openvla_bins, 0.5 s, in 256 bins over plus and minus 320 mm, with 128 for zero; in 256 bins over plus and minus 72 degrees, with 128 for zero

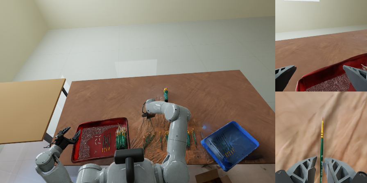R 112 244 1280, -1 51 86, 97 -20 13, 15. L -458 277 1009, 29 -52 80, 96 21 -21, 79. Camera 1152, -3 -65 -76

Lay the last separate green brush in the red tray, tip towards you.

128 128 129 128 128 128 0 128 128 128 128 128 128 255
